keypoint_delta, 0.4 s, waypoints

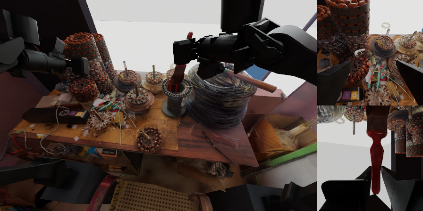R 106 177 411, -35 35 87, -93 1 -38, 15. L -336 268 428, 9 62 78, 99 -1 -11, 86. Camera 569, 0 76 65, 100 0 0

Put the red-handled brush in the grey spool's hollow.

R481601540496535480524536491 L500500500
